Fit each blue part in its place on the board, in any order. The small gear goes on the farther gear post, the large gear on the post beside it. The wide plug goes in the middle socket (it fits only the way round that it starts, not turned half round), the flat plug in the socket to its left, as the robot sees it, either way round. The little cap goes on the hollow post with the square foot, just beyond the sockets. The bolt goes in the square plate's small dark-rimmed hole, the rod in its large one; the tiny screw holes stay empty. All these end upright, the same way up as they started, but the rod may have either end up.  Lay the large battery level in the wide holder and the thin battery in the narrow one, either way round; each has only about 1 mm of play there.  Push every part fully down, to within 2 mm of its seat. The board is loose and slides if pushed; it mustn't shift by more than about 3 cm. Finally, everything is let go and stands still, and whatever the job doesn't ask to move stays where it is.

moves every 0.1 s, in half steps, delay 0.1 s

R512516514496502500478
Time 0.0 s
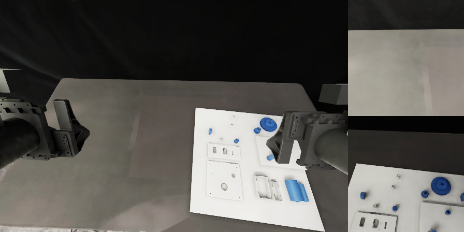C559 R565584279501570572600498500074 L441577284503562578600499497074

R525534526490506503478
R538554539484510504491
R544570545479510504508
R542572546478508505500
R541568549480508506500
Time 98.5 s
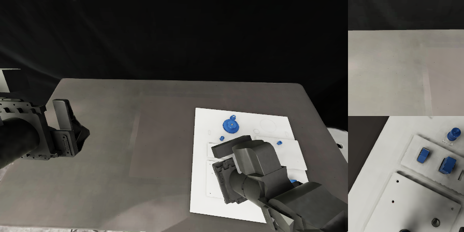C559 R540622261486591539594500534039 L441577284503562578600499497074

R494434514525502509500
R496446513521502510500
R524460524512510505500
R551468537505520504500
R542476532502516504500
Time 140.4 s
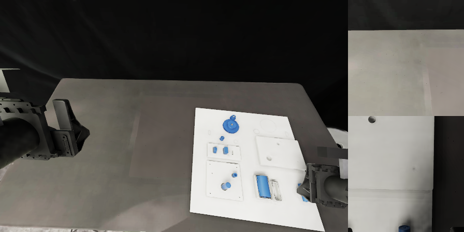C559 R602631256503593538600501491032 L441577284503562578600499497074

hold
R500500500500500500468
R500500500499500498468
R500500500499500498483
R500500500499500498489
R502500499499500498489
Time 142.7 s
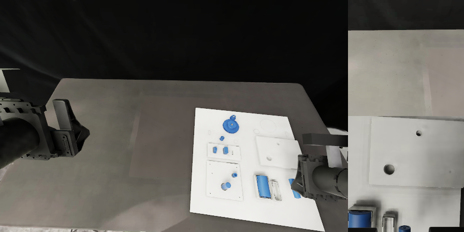C559 R586619258504595531600498493011 L441577284503562578600499497074

R478514496493508504490
R484518495495506503490
R486524494495504503490
R486528491493502504490
R484532486490502503490
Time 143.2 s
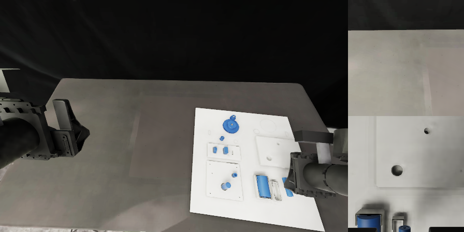C559 R583620259504596529599499489011 L441577284503562578600499497074

R482536482488502504490
R481538481488502504490
R483536475488502504490
R484530474491502505490
R487524475491502505490
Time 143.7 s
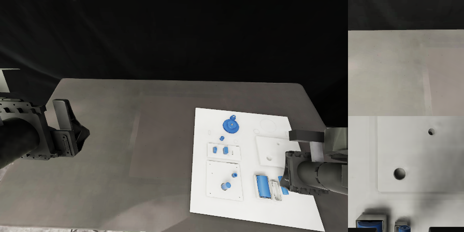C559 R582622260504596528599499489011 L441577284503562578600499497074

R487522475491500505490
R488520477491500505490
R488520477491500505490
R490516480493500504490
R491512487
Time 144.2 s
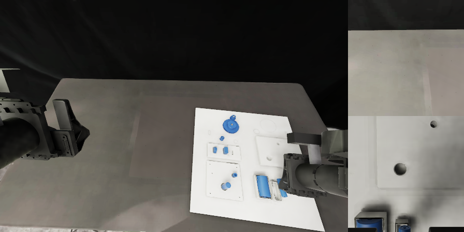C559 R581624259503596526599500489011 L441577284503562578600499497074

R495506494
R496502497
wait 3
R500500500
R501500502
R500500504502500499490
R501498506
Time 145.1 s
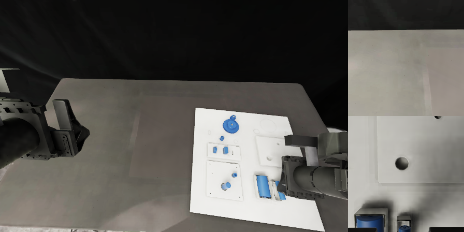C559 R580625257503597524599500489011 L441577284503562578600499497074

R501498506
R503504505
R502510504498500501490
R501510502
R502514499496500500490
R502512499496500500490
R502512499
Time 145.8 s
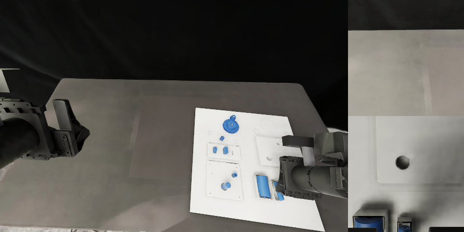C559 R580627257502598522599501489011 L441577284503562578600499497074

R501506502
R502502504
R502500504
R504500503
R504500503
R504500503
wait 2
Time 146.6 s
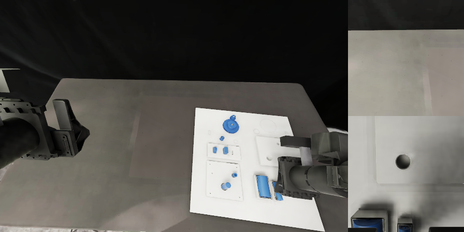C559 R580628257502598521599501489011 L441577284503562578600499497074

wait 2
R501500502
R501502506
R502502508503500501490
R502500508
R502498508
R502500508503500501490
